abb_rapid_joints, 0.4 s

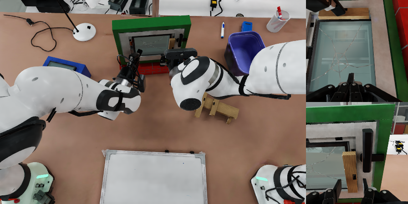R joints 44 20 4 -121 -115 138 142, 543 -86 208, 91 10 -40, 10 -99 -1, 44. L joints -71 34 23 -124 146 115 -87, 559 68 185, 93 -37 1, 2 0 -100, 0. Camera 0 2 927, 38 0 -93, 1 -100 1
T_ROB_R: MoveAbsJ [43.9,20.1,4.5,-120.9,-114.8,137.6,141.6], vmax, fine, tool0;
T_ROB_R: g_MoveTo 44.4;
T_ROB_L: MoveAbsJ [-71.2,34.4,22.5,-123.9,145.9,114.5,-86.5], vmax, fine, tool0;
T_ROB_L: g_MoveTo 0.5;

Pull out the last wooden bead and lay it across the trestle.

T_ROB_R: MoveAbsJ [43.0,22.0,3.9,-117.9,-115.0,139.9,139.5], vmax, fine, tool0;
T_ROB_R: g_MoveTo 44.8;
T_ROB_L: MoveAbsJ [-71.1,34.5,22.5,-123.8,145.6,114.6,-86.5], vmax, fine, tool0;
T_ROB_L: g_MoveTo 0.1;
